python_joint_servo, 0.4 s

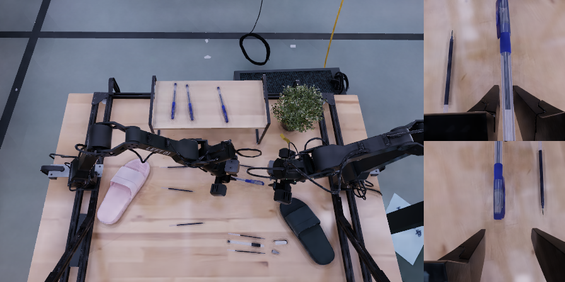R joints 8 70 39 -36 8 18, -13 -191 90, 9 41 -91, 98 -20 1, 37. L joints 5 122 78 -8 10 13, 6 -66 49, -13 -62 -77, -98 21 -1, 9. Camera -300 20 1051, 41 -1 -91, 0 -100 1
right.servo_j([0.146, 1.226, 0.680, -0.621, 0.148, 0.308])
right.gripper.move(0.037)
left.servo_j([0.090, 2.125, 1.354, -0.141, 0.169, 0.218])
left.gripper.move(0.009)

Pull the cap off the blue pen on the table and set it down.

right.servo_j([0.152, 1.301, 0.633, -0.500, 0.150, 0.313])
right.gripper.move(0.026)
left.gripper.move(0.000)
